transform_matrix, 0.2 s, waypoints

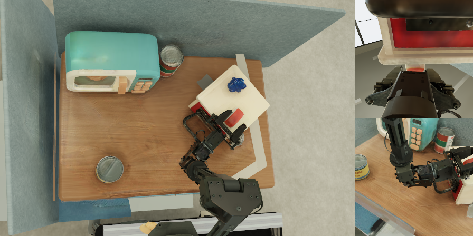R 325 -115 142, 65 -70 28, 73 68 1, 39. Camera 138 258 932, 22 -27 -94, -1 -96 27
matrix: 0.197 0.732 0.652 0.325 -0.204 0.681 -0.703 -0.115 -0.959 0.005 0.284 0.142; gripper: 0.039

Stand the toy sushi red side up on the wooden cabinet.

matrix: 0.188 0.729 0.658 0.309 -0.211 0.684 -0.698 -0.095 -0.959 -0.007 0.283 0.165; gripper: 0.041
